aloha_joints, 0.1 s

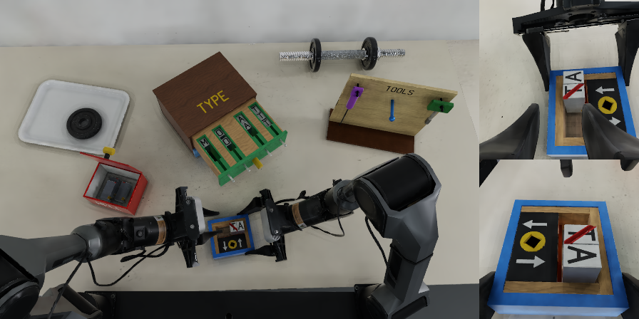R joints 26 116 -28 -77 -56 6, 162 -31 20, -14 81 -57, 99 16 0, 88. L joints -36 89 -17 54 -35 -11, 173 44 83, 21 -74 -64, -98 -16 -14, 34. Camera -1 -4 865, 38 -2 -92, -3 -100 1
[-0.631, 1.545, -0.292, 0.947, -0.616, -0.198, 0.32, 0.455, 2.033, -0.487, -1.350, -0.980, 0.101, 0.84]

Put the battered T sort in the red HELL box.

[-0.589, 1.610, -0.299, 1.018, -0.689, -0.256, 0.34, 0.448, 2.045, -0.484, -1.355, -0.939, 0.085, 0.73]
